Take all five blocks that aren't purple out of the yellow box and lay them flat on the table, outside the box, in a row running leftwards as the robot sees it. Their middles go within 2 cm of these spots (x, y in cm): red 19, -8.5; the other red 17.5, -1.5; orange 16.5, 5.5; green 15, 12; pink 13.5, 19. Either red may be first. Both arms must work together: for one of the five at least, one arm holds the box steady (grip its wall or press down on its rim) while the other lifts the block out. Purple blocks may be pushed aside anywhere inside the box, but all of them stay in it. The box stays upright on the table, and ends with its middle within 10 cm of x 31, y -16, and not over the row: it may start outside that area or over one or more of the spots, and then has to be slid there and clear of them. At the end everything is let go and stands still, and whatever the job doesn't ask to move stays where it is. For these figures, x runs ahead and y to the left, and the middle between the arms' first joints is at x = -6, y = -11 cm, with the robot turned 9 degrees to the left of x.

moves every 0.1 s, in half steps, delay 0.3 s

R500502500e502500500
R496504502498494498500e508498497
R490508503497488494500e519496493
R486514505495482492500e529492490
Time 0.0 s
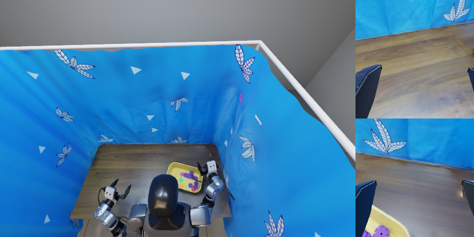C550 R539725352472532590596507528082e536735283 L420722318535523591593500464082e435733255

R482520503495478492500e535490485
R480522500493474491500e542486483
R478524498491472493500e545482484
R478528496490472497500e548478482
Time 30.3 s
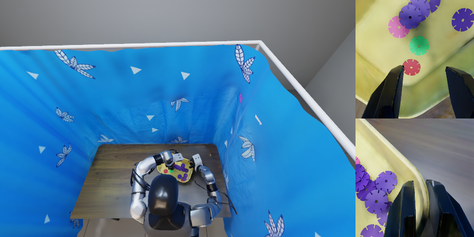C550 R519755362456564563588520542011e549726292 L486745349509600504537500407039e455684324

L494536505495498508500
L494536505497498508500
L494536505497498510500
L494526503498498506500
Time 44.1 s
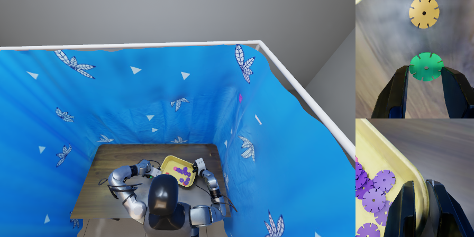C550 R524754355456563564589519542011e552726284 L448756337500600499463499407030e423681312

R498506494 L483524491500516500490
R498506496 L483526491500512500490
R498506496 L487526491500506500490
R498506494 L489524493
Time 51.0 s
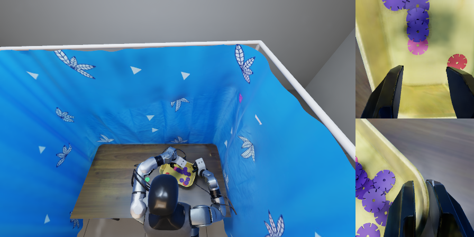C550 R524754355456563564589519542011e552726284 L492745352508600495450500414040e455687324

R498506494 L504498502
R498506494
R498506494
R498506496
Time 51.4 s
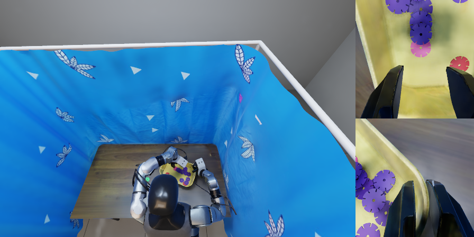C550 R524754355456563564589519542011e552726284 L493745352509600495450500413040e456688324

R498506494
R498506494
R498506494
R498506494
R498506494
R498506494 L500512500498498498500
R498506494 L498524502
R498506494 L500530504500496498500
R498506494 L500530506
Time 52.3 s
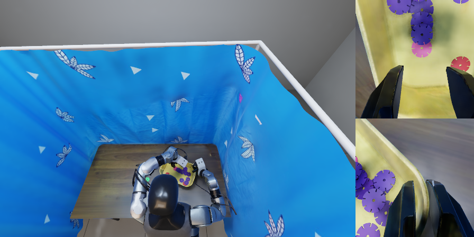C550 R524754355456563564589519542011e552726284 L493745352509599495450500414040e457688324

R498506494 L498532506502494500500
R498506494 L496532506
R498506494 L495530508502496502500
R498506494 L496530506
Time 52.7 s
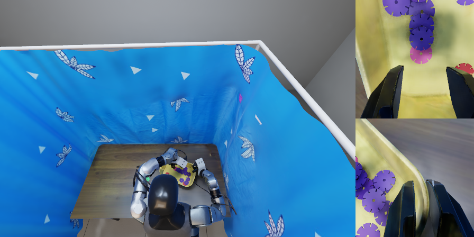C550 R524754355456563564589519542011e552726284 L493751352510599493451499413040e457692324

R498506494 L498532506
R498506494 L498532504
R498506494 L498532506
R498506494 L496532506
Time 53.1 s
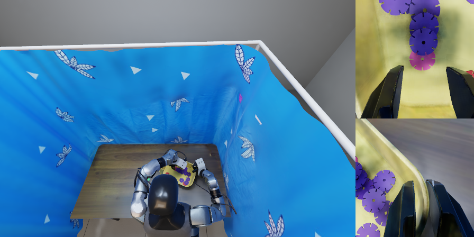C550 R524754355456563564589519542011e552726284 L493756352510599493453499412040e458695324

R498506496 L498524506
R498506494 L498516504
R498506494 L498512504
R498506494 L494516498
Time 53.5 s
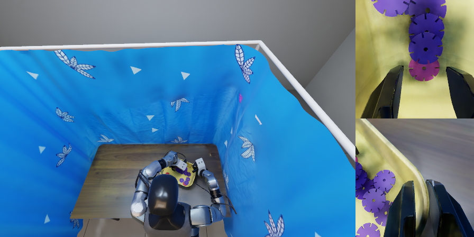C550 R524754355456563564589519542011e552726284 L493762352510599493453499412040e460699324

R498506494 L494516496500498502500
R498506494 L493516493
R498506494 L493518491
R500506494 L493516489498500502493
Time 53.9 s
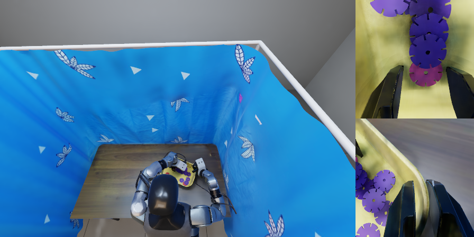C550 R524754355456563564589519542011e552726284 L493764352510599494453500412040e460701323

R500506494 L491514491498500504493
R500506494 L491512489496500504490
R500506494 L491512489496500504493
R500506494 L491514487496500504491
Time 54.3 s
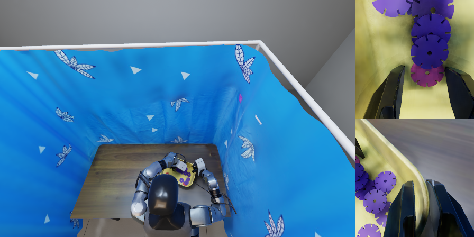C550 R524754355456563564589519542011e552726284 L493765353511599496454502411036e460701323

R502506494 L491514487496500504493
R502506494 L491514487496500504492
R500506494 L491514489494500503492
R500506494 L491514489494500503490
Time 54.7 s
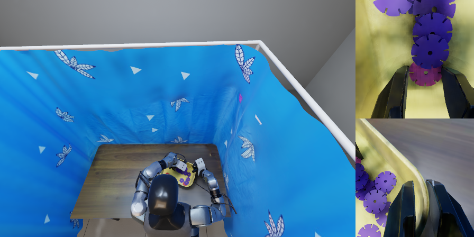C550 R524754355456563564589519542011e552726284 L493765353511599496454502411030e460701323

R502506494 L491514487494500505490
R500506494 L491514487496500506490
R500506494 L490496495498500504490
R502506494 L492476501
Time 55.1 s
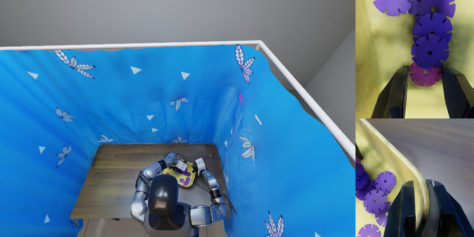C550 R524754355456563564589519542011e552726284 L493765353511599496454502411030e460701323

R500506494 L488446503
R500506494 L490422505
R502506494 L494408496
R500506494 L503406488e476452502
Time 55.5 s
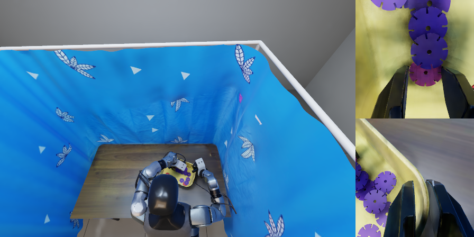C550 R524754355456563564589519542011e552726284 L492763353509599495453500411030e459699324

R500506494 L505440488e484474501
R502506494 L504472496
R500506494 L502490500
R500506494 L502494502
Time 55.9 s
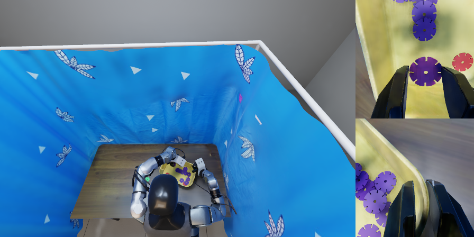C550 R524754355456563564589519542011e552726284 L490747354509599494454499411030e455690325

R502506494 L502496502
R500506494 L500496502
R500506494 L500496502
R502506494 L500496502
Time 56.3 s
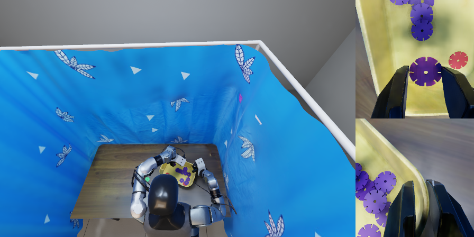C550 R524754355456563564589519542011e552726284 L491746353509599494454499411030e455690325

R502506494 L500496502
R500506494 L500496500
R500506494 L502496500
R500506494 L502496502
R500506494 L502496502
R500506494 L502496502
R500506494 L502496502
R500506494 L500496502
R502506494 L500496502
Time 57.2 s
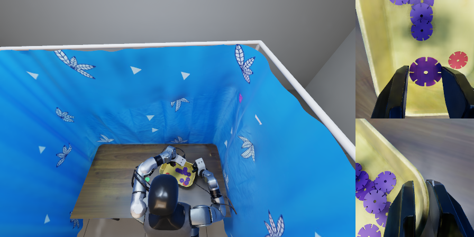C550 R524754355456563564589519542011e552726284 L491746353509599494454499411030e454690325

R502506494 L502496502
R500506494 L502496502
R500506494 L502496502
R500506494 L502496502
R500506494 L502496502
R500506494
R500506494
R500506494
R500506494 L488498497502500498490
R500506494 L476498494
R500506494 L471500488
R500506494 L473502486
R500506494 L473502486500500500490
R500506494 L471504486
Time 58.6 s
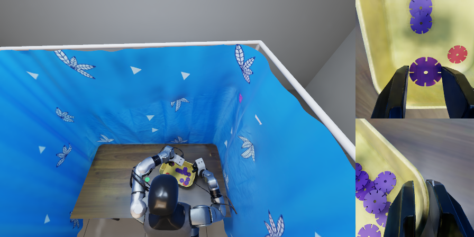C550 R524754355456563564589519542011e552726284 L487745353510599495454500411030e451689324

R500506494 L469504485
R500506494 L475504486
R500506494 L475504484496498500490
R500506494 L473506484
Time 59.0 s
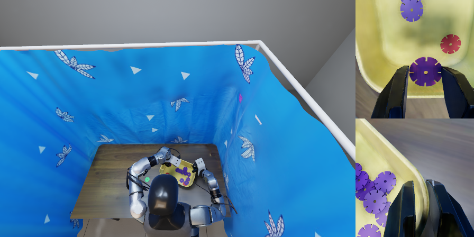C550 R524754355456563564589519542011e552726284 L482745352510599496455501411030e445688324

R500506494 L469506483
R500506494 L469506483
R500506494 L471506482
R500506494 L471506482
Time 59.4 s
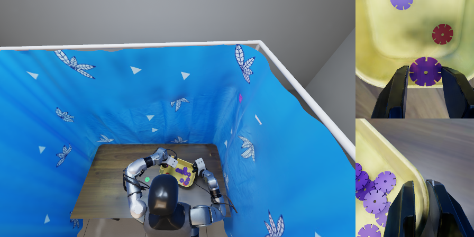C550 R524754355456563564589519542011e552726284 L477744350509599496456501410030e440687322

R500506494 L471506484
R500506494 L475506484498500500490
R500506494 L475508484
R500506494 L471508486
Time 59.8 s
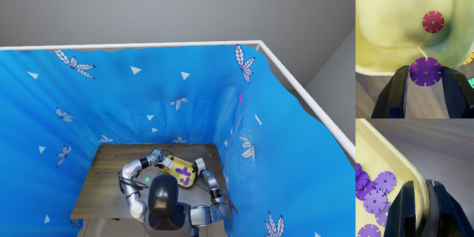C550 R524754355456563564589519542011e552726284 L471744349510599496456501410030e435686320

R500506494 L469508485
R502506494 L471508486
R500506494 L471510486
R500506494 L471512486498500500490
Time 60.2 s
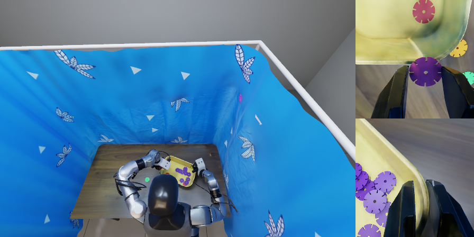C550 R524754355456563564589519542011e552726284 L466744347510599496457500410030e431686318

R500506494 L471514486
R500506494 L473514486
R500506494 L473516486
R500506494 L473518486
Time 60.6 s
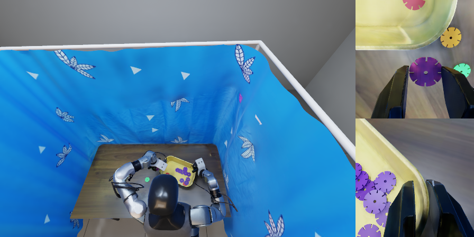C550 R524754355456563564589519542011e552726284 L461745345510599496458500409030e426685315

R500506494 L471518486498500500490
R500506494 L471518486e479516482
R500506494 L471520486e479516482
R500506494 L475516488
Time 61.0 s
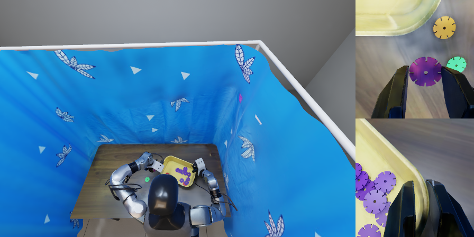C550 R524754355456563564589519542011e552726284 L455747344510599496458500409030e423686313

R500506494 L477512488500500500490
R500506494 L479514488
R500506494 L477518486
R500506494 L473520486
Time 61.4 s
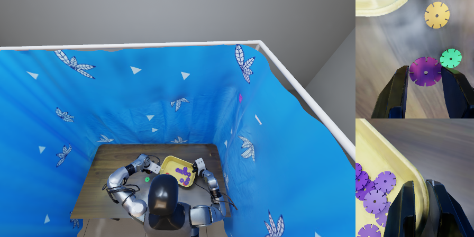C550 R524754355456563564589519542011e552726284 L450750342510599496459500409030e420688310

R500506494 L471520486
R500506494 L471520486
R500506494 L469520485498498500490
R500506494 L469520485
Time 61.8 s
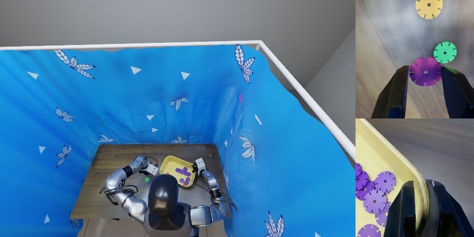C550 R524754355456563564589519542011e552726284 L446752341510599496459500409030e418688307

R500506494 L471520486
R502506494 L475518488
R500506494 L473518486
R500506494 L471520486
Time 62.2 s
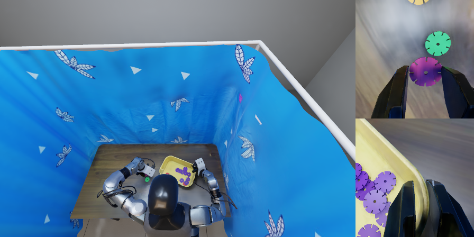C550 R524754355456563564589519542011e552726284 L441754339510599496459500409030e416689305

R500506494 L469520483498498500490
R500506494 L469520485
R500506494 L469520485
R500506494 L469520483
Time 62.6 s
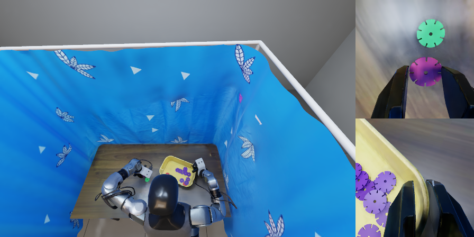C550 R524754355456563564589519542011e552726284 L436757338510599496459501409030e414689303

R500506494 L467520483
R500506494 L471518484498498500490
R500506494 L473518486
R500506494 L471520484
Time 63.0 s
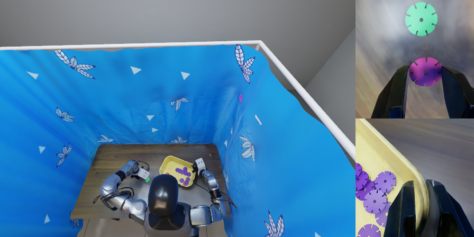C550 R524754355456563564589519542011e552726284 L431759336510599496460501409030e413690301

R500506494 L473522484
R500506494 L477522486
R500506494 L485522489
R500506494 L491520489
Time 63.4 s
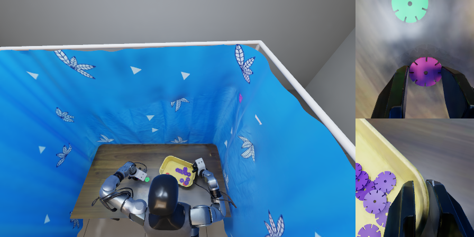C550 R524754355456563564589519542011e552726284 L427762335510599497460501408030e413690300

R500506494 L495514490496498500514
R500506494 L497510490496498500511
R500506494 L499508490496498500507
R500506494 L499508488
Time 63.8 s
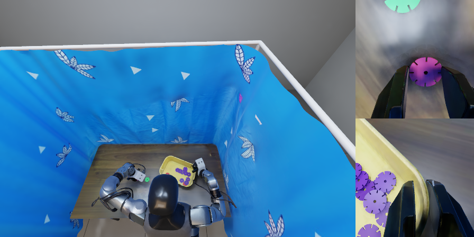C550 R524754355456563564589519542011e552726284 L425764335510599497460502408031e413691300

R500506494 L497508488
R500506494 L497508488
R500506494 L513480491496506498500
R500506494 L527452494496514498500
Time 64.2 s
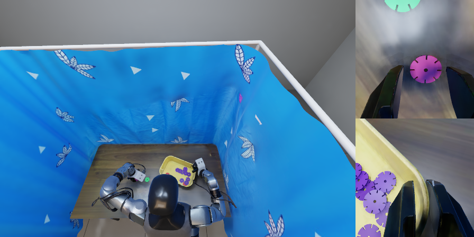C550 R524754355456563564589519542011e552726284 L425764335510599497460501408040e413691300

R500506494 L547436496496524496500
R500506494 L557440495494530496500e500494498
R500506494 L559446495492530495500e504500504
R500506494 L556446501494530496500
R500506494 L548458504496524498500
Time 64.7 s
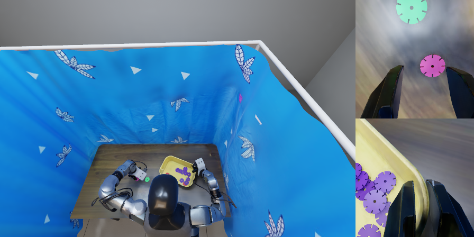C550 R524754355456563564589519542011e552726284 L430756336511599496451502413040e412688299

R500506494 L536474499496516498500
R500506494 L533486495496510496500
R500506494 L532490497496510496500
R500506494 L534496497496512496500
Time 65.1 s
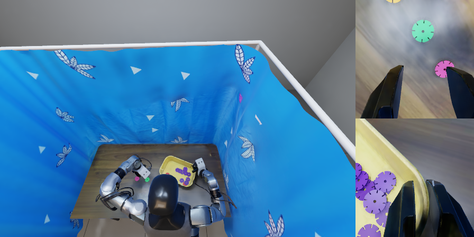C550 R524754355456563564589519542011e552726284 L438747337511599493437501422040e414688301

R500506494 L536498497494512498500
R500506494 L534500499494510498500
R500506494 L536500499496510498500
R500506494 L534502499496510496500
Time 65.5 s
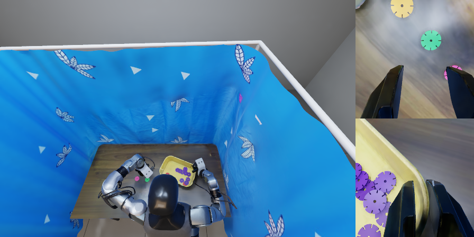C550 R524754355456563564589519542011e552726284 L443745338511599491431501427040e415688304

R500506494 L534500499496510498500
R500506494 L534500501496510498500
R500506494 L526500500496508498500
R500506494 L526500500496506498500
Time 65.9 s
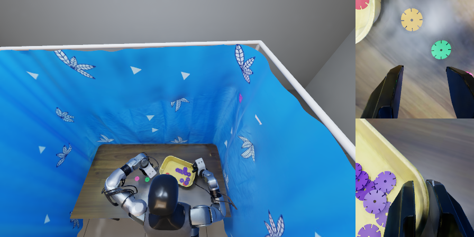C550 R524754355456563564589519542011e552726284 L450745338511599489426501433040e418689307

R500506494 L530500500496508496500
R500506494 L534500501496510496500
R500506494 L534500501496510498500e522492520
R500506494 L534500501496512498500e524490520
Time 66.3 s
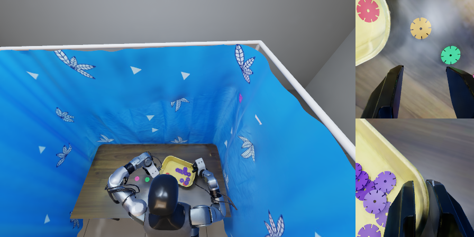C550 R524754355456563564589519542011e552726284 L455745339510599488422500438040e421689311

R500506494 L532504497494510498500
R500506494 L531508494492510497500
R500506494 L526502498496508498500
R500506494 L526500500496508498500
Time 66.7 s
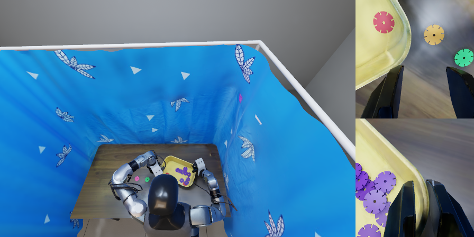C550 R524754355456563564589519542011e552726284 L461744340509599487417500444040e425688314

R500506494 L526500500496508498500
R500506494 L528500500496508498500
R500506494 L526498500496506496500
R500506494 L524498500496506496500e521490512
